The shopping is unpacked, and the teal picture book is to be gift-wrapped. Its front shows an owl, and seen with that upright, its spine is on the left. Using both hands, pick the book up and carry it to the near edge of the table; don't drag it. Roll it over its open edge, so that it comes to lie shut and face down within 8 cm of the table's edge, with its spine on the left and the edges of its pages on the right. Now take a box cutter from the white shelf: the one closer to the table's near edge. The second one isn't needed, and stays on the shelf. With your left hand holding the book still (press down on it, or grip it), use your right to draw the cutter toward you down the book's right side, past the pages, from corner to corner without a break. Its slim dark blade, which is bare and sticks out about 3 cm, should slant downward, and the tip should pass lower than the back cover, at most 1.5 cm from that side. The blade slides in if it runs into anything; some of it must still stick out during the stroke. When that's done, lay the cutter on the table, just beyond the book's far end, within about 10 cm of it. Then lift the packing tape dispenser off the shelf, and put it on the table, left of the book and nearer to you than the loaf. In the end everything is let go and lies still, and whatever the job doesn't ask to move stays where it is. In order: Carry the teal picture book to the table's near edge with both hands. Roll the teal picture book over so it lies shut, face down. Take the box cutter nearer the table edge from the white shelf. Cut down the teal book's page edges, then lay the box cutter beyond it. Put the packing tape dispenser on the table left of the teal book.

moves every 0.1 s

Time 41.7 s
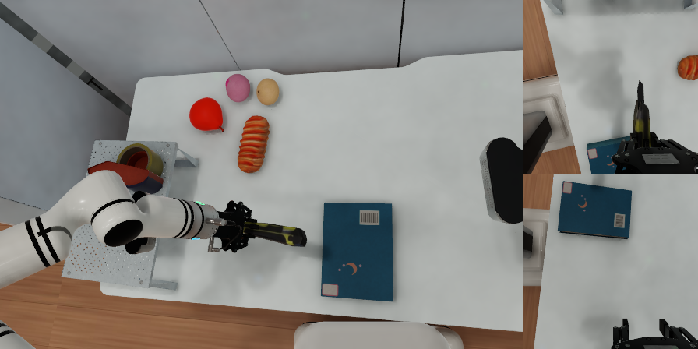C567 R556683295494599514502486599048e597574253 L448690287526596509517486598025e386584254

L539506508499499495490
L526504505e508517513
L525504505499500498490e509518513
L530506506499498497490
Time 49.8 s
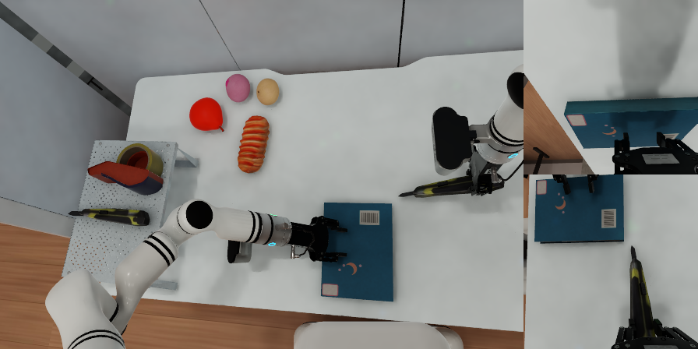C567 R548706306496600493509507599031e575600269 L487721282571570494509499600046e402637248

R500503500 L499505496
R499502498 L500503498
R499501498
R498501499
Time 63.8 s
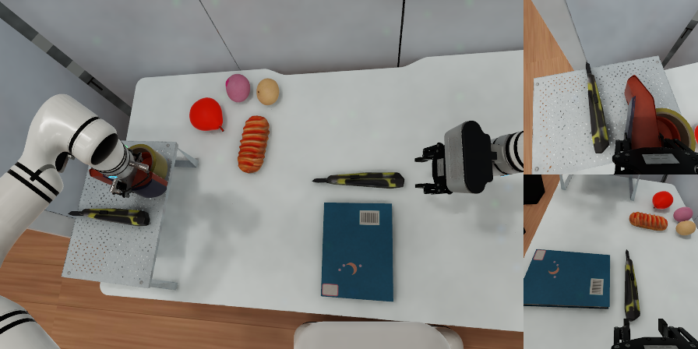C567 R525701311448583518509485598045e595610256 L388679312464593512531499595042e390588259

L522501493
L521501492
L527501488
L537502487
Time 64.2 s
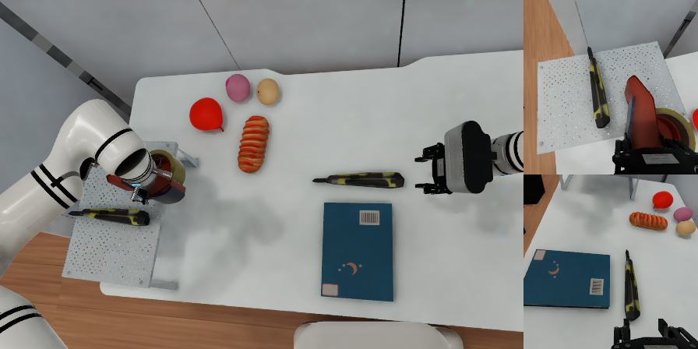C567 R525701311448583518509485598045e595610256 L398679308464593512530499595042e392588262

L522501493
L522501493
L528501488
L538502487e515514514
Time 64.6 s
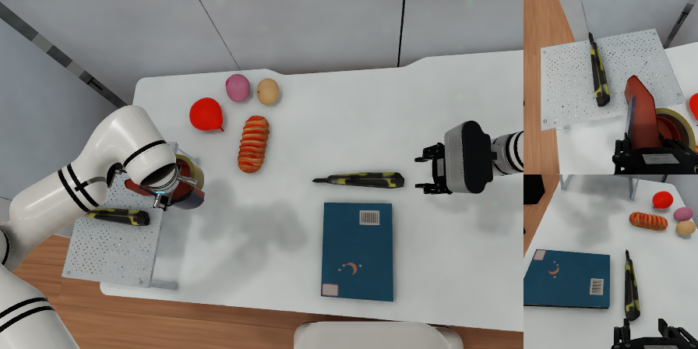C567 R525701311448583518509485598045e595610256 L409679304464593512530499595042e396590265

L523502492e509512509
L521506491
L526508488
L532509487
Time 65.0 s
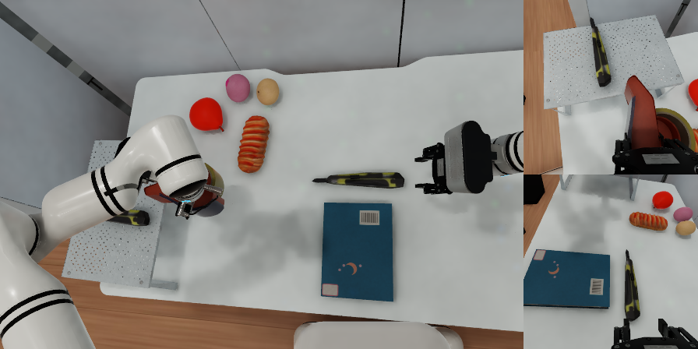C567 R525701311448583518509485598045e595610256 L419682301464593512530499595042e401595270

L530513488
L528518487
L526519487
L522522488
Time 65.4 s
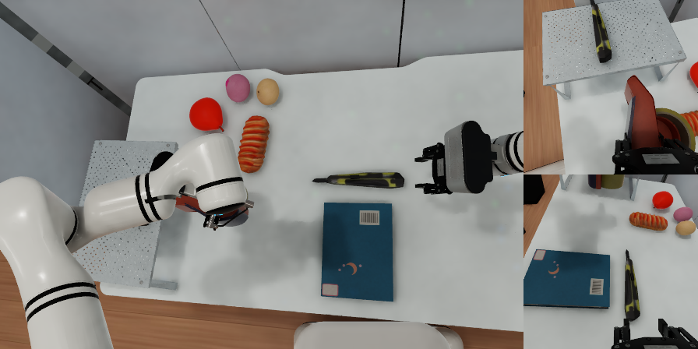C567 R525701311448583518509485598045e595610256 L429688296464593512531499595042e409601274

L520527488
L519529487e516529502
L518531488e515530499
L514533487
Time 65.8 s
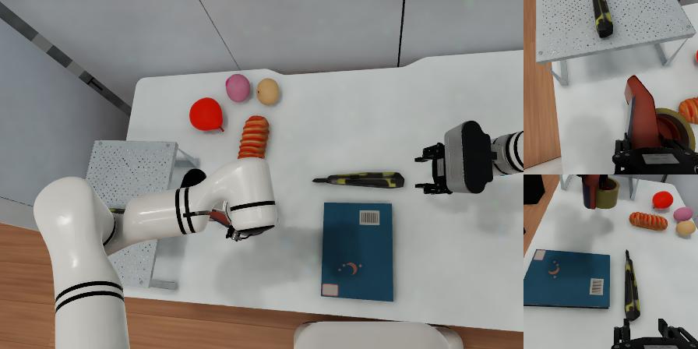C567 R525701311448583518509485598045e595610256 L436700292464592513532499595042e415611274

L515534487
L513535488
L512536489
L510536489
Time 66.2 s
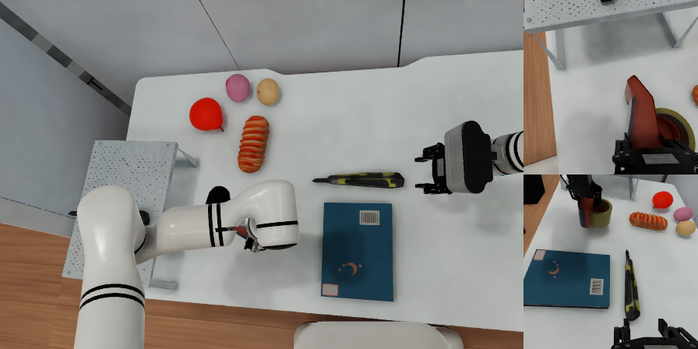C567 R525701311448583518509485598045e595610256 L440714289464592513532499595042e420620273

L507525492
L504514495e503514493
L501506499499500500519e500509495
L499503497499499500519
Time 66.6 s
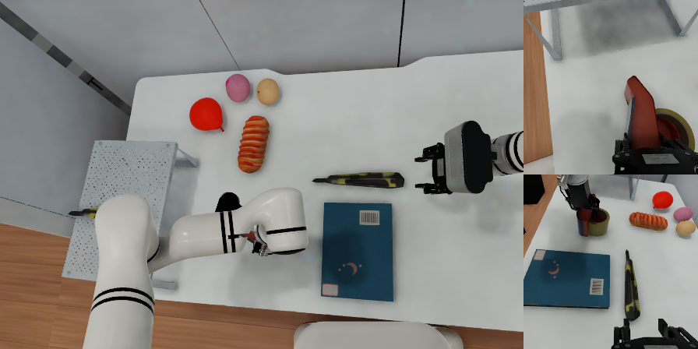C567 R525701311448583518509485598045e595610256 L442719288465593512532500595049e422625271

L499500497499499500517
L500500498
L500501498
hold
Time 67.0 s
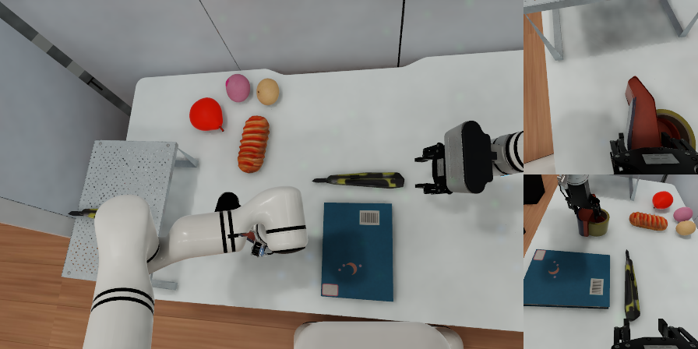C567 R525701311448583518509485598045e595610256 L441719288464593512531500595059e422624271

hold
L503478497
L506455497
L508444501
L508444500
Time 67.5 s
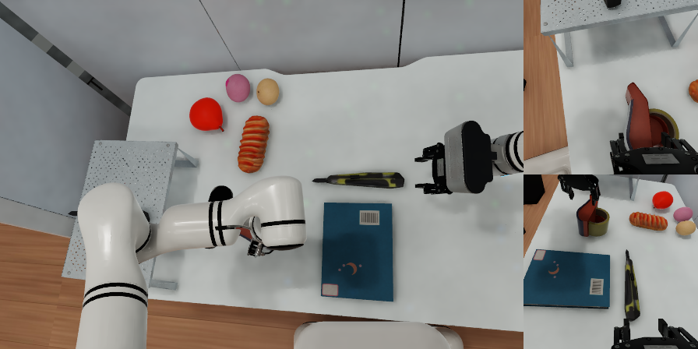C567 R525701311448583518509485598045e595610256 L444702286465593510531501595059e422618274

L505466501e504489506
L500488502e501499501
hold
hold
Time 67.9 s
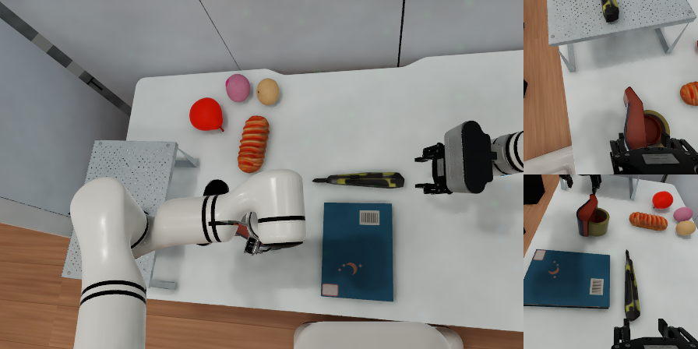C567 R525701311448583518509485598045e595610256 L445697286464593511531500595059e422616275

hold
hold
hold
hold
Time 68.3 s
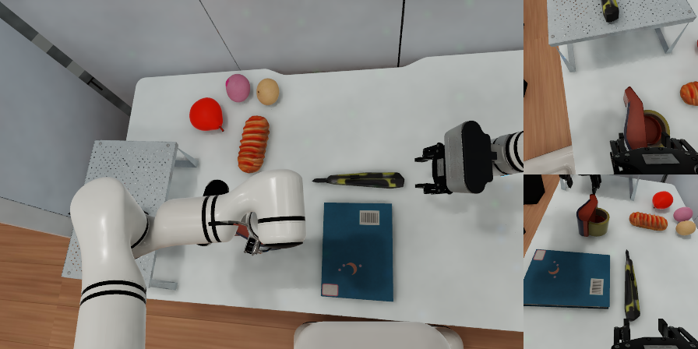C567 R525701311448583518509485598045e595610256 L445697286464593511531500595059e422616275

hold
hold
hold
hold
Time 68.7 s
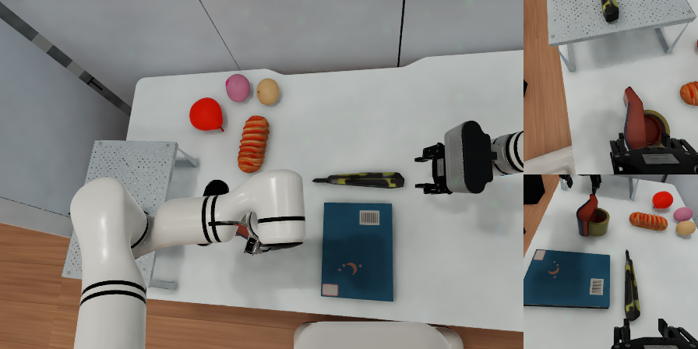C567 R525701311448583518509485598045e595610256 L445697286464593511531500595059e422616275

hold
hold
hold
hold
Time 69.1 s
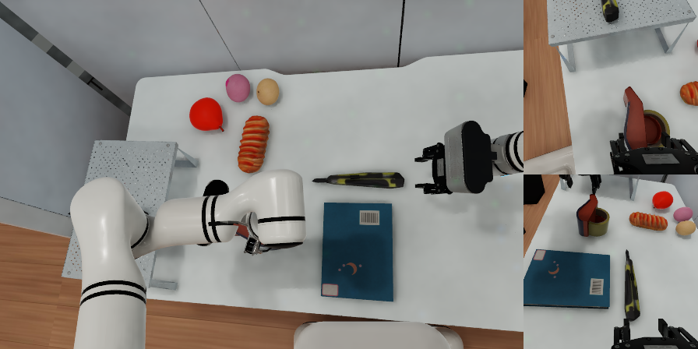C567 R525701311448583518509485598045e595610256 L445697286465593511531500595059e422616275

done
